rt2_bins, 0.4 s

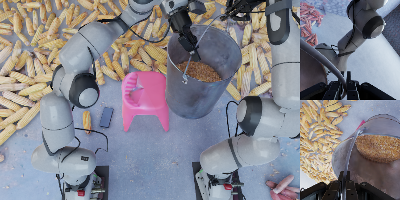R 442 -321 764, 11 56 -82, -84 -39 -38, 7. L 256 -189 756, -83 -37 -42, -56 50 66, 8. Camera -359 -6 1521, 51 -1 -86, -4 -100 -1

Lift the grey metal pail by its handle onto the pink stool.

0 128 128 128 128 128 128 254 127 128 128 129 128 128 255
